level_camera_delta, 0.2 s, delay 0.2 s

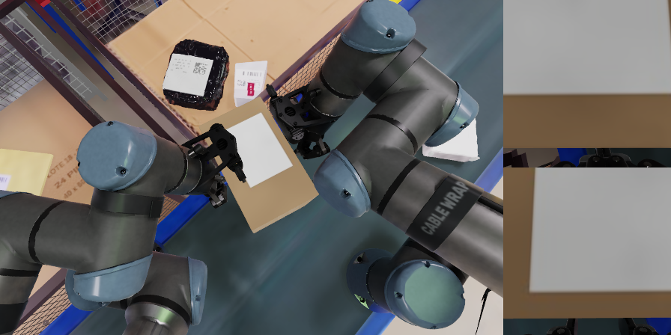R 75 561 212, -26 96 -14, -47 1 88, 40. L -81 560 132, 24 96 13, 47 0 -88, 0. Camera 1147, -2 96 28, 100 2 0

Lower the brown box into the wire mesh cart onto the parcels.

R486496525500506502499 L489496536501506498499
